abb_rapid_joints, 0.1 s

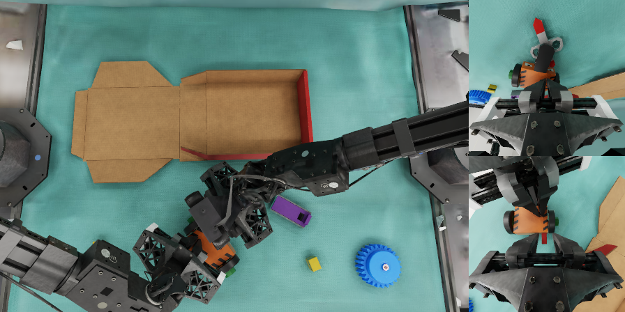R joints 9 24 16 36 23 -55, -126 29 47, -30 46 -83, 83 56 1, 32. L joints -35 24 11 26 58 77, -174 71 53, 30 -21 -93, 58 82 0, 0. Camera -140 10 680, 21 -2 -98, -1 -100 2
T_ROB_R: MoveAbsJ [9.0,24.1,16.1,35.7,22.6,-54.6], vmax, fine, tool0;
T_ROB_R: g_MoveTo 32.2;
T_ROB_L: MoveAbsJ [-34.6,23.5,10.6,25.7,58.1,76.8], vmax, fine, tool0;
T_ROB_L: g_MoveTo 0.0;

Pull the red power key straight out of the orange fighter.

T_ROB_R: MoveAbsJ [9.0,24.0,17.0,36.1,22.7,-55.2], vmax, fine, tool0;
T_ROB_R: g_MoveTo 31.9;
T_ROB_L: MoveAbsJ [-34.6,23.5,10.6,25.7,58.1,76.6], vmax, fine, tool0;
